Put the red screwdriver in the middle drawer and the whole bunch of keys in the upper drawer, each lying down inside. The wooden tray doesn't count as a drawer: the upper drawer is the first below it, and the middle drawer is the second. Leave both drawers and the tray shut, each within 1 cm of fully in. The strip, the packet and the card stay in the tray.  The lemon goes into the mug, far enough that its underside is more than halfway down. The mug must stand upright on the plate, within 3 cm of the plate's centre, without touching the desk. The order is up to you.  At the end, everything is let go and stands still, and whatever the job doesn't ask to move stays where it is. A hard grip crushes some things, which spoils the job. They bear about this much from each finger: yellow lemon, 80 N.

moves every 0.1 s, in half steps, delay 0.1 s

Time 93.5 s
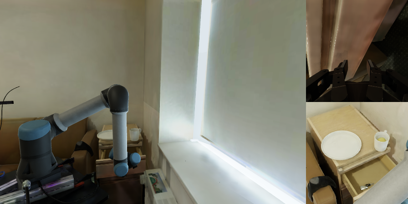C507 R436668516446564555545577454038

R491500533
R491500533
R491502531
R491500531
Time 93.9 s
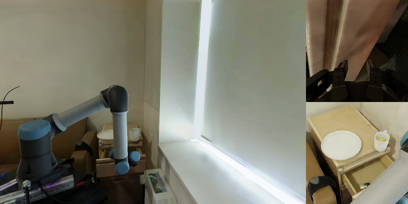C507 R434668522446564555545577454038

R491500533
R490500535
R490500535
R490500535
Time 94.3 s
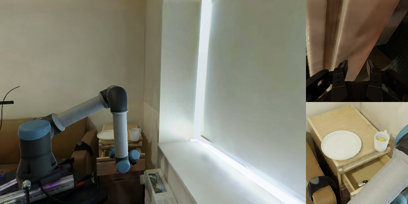C507 R433668527446564554545577454038

R491500533
R491500533
R491500533
R491500533
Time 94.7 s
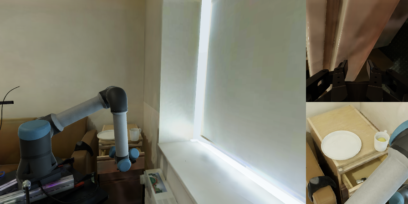C507 R432668533446564554545577454038

R490500535
R491500533
R488500535
R489500533
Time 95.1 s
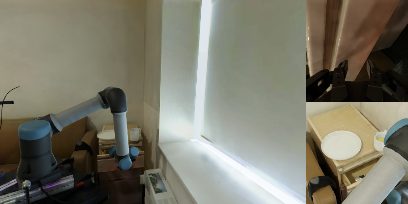C507 R431668538446564554545577454038

R491500533
R491500533
R491500533
R488500535
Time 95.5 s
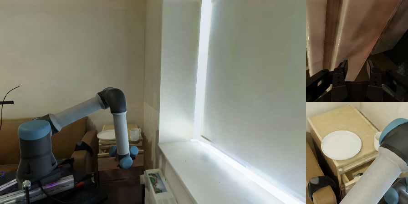C507 R429668543446564554545577454038

R488500535
R488500535
R489500533
R489500531
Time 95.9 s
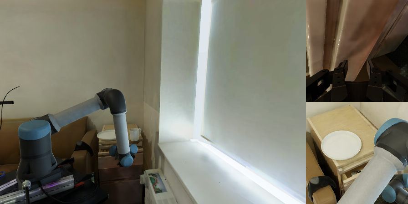C507 R428668550446564554545577454038

R489500533
R489500533
R488500535
R488500535
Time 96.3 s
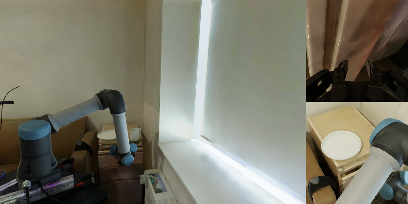C507 R426668555446564554545577454038

R488500535
R488500535
R489500533
R489500529
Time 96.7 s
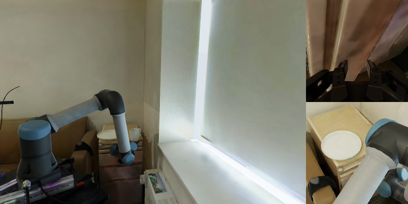C507 R425668561446564554545577454038

R492500525
R498482500
R502462478
R507432469495498493500
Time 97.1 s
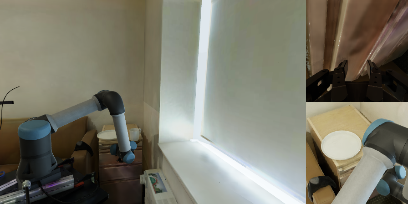C507 R424667563446564554545577454038

R509414479488498486500
R511402494480498476500
R508400503474498473500
R507398509473496469500
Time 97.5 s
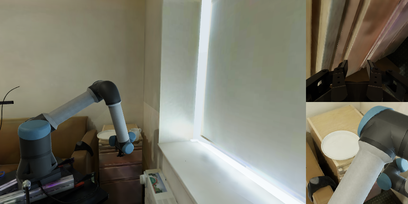C507 R426652560452574548552568448038

R505396509470496471500
R508396513473496469500
R511398518472498471500
R523398534476494472500
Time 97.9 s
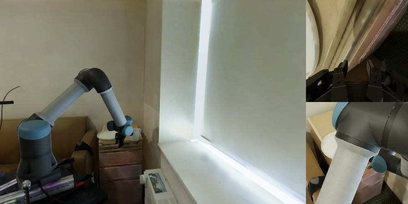C507 R427634561466589531564546439038

R531396546480492476500
R539398559485488479487
R542400564487488482487
R546404568485486481488
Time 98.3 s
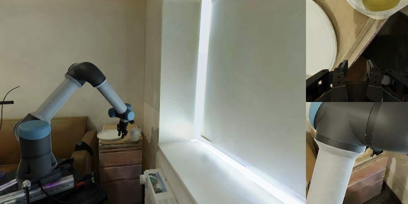C507 R433617569479596518573528437032

R547404571485488479500
R547414571484486475500
R547424571482486473500
R547434571479484470500
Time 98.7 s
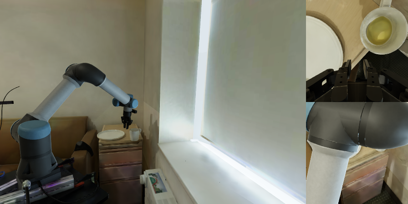C507 R443601582491599507581511442026

R549438571477486468500
R529464545485490479500
R509486520493496491500
R496502501
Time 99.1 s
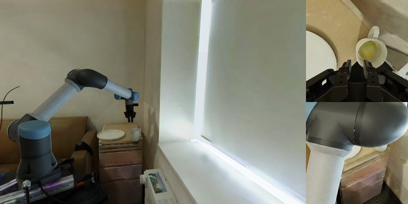C507 R451591593508600495585491448026

hold
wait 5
R500512500
R502524498
R502534498
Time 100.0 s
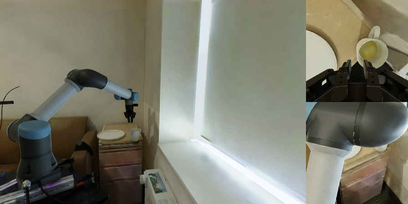C507 R450592593508600495585491448026

R503534496
R503526496
R503526496
R503530496
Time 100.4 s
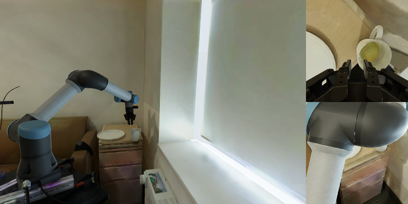C507 R450597593508600495585491448026

R505536495
R505536495
R505526495
R503528494
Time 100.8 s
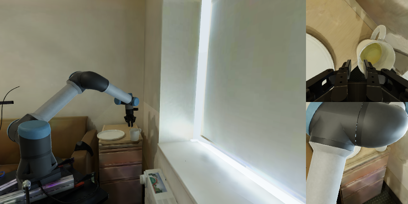C507 R451602593508600495585491448026

R505530495
R505538495
R505536495
R505536495
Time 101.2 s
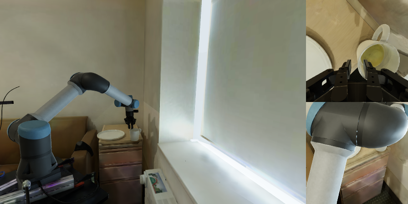C507 R451607592508600495585491448026

R505526495
R505520495
R503514494
R503512494500500502475
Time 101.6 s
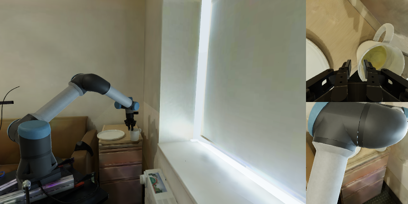C507 R451611592508600495585491448026

R503506494500500502475
R503504496500500502475
R503504496500500500490
R503504496500500500493
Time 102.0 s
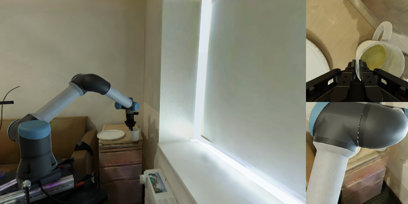C507 R451612592507600495585491448007

R501504496500500500493
R501504496500500500493
R501504496
R501504496
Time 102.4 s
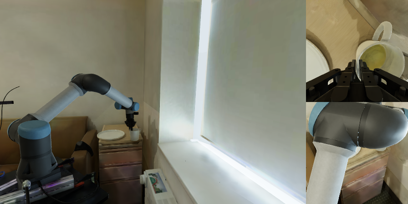C507 R451612592508600496585491448007

R501504496
R501504496
R501492496
R501480496
R501456496
R502436500
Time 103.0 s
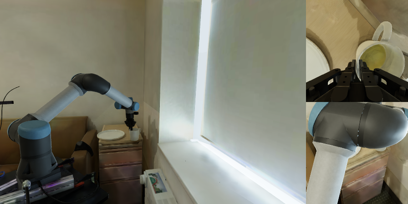C507 R451611591507600495585491449007

R476420512
R449416524
R456438521
R482462513
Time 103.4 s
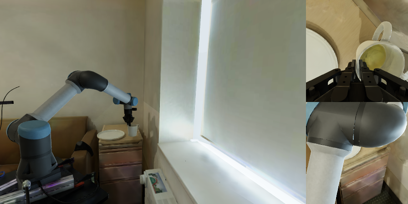C507 R445601593507600495585491449007

R501482504
R503482505
R503482505
R503482505
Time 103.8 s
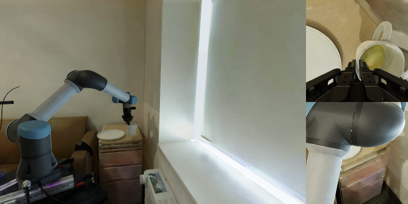C507 R444599594507600495585491449007

R501488504
R502492502
R502494502
hold
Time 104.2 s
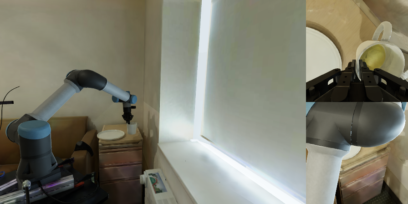C507 R445597594507600496585491448007

hold
hold
hold
R436506532
R290520593
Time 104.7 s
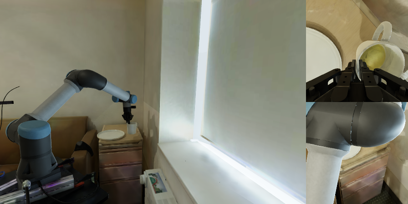C507 R444597595508600496585491448007

R306520584
R236532586
R276530558
R312528548
